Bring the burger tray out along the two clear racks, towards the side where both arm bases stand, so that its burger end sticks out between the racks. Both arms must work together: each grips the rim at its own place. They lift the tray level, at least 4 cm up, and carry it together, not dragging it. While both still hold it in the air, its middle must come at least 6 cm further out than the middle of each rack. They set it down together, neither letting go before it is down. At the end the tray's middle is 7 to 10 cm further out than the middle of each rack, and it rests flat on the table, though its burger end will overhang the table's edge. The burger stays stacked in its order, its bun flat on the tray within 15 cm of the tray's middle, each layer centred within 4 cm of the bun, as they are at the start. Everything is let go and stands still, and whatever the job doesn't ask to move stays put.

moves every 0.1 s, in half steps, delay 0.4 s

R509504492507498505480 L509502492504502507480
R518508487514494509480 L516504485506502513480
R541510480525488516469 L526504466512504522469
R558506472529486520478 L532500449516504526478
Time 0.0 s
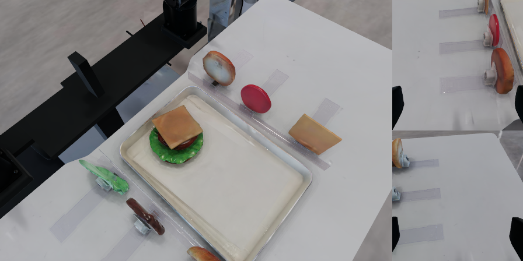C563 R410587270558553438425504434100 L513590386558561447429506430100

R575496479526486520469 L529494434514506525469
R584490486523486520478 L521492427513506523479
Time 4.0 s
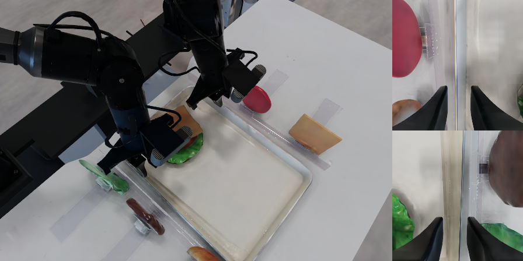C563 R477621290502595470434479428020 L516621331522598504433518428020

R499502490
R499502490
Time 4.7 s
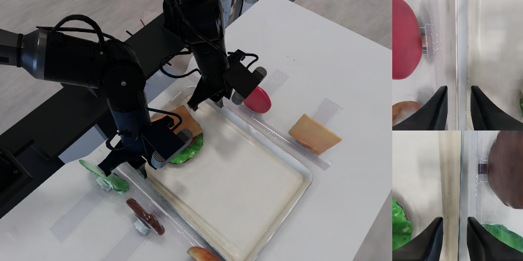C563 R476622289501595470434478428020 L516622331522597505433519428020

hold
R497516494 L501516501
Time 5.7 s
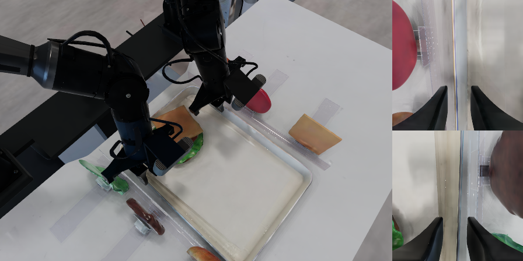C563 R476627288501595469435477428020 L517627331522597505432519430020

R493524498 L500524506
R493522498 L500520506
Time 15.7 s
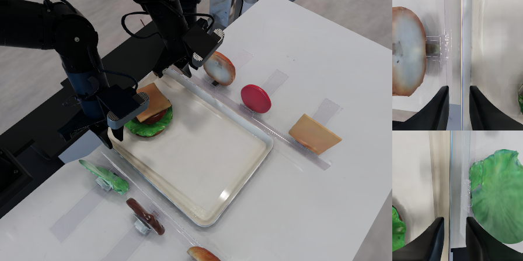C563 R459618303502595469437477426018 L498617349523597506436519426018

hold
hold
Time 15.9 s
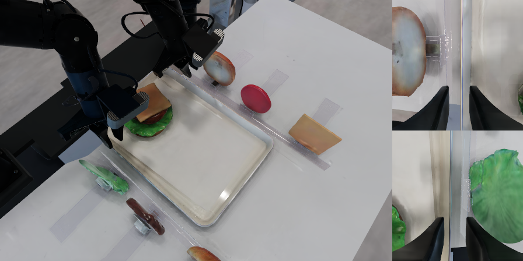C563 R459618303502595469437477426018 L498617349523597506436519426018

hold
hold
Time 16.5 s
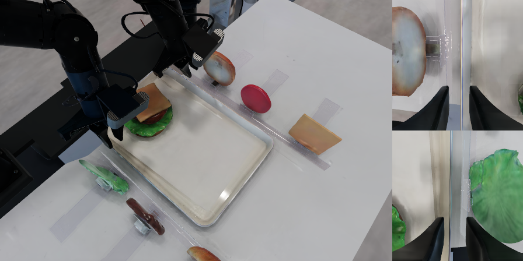C563 R459618303502595469437477426018 L498617349523597506436519426018

hold
hold
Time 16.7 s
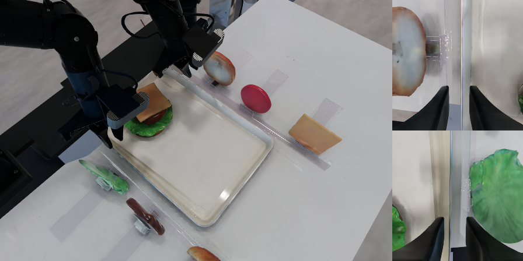C563 R459618303502595469437477426018 L498617349523597506436519426018

done
